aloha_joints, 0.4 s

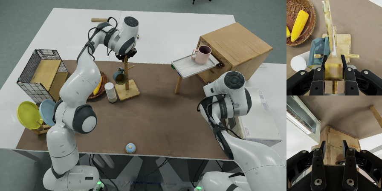R joints -6 -39 11 -139 -8 126 -144, 454 -355 331, 47 -19 -86, 45 89 5, 38. L joints 1 29 -39 -61 34 91 -55, 687 181 317, 22 21 -95, 44 -89 -9, 26. Camera -119 21 1126, 55 3 -83, 5 -100 -1
[0.021, 0.513, -0.686, -1.062, 0.593, 1.589, -0.963, 0.29, -0.103, -0.682, 0.188, -2.426, -0.146, 2.200, -2.509, 0.43]

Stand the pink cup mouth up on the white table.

[-0.014, 0.540, -0.663, -1.013, 0.609, 1.588, -0.970, 0.00, -0.103, -0.682, 0.188, -2.426, -0.146, 2.200, -2.509, 0.43]
